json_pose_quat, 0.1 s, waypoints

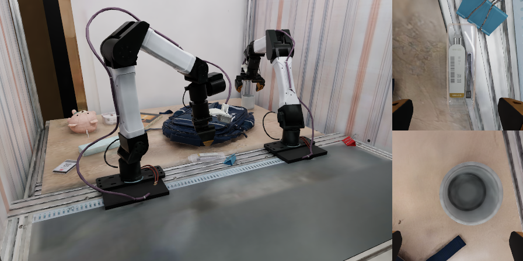R 489 -436 116, 36 -10 -93, -25 -97 0, 93. L 49 35 81, -3 -14 -99, -97 24 0, 72. Camera -761 425 457, 85 -38 -36, -41 -91 0
{"right": {"position": [0.489, -0.436, 0.116], "rotation": [0.026, 0.974, -0.126, 0.187], "gripper": 0.093}, "left": {"position": [0.049, 0.035, 0.081], "rotation": [0.056, 0.613, -0.787, 0.047], "gripper": 0.072}}

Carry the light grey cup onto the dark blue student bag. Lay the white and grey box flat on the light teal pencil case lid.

{"right": {"position": [0.490, -0.436, 0.117], "rotation": [0.024, 0.975, -0.128, 0.183]}, "left": {"position": [0.048, 0.037, 0.079], "rotation": [0.052, 0.612, -0.788, 0.040], "gripper": 0.071}}
